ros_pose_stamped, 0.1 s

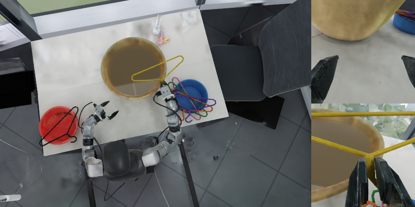R 391 -283 232, 97 10 -23, 15 -97 19, 11. L 340 37 86, 48 -84 -23, -82 -53 21, 86. Camera 25 -171 1478, 20 -4 -98, -20 -98 0
right_pose: {position: {x: 0.3909, y: -0.2828, z: 0.2319}, orientation: {x: 0.777, y: 0.117, z: 0.618, w: 0.027}}
right_gripper: {position: 0.0106}
left_pose: {position: {x: 0.3403, y: 0.0370, z: 0.0858}, orientation: {x: 0.718, y: -0.317, z: 0.498, w: 0.368}}
left_gripper: {position: 0.0856}

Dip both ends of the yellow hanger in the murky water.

right_pose: {position: {x: 0.4045, y: -0.2581, z: 0.2348}, orientation: {x: 0.767, y: 0.131, z: 0.626, w: 0.042}}
right_gripper: {position: 0.0000}
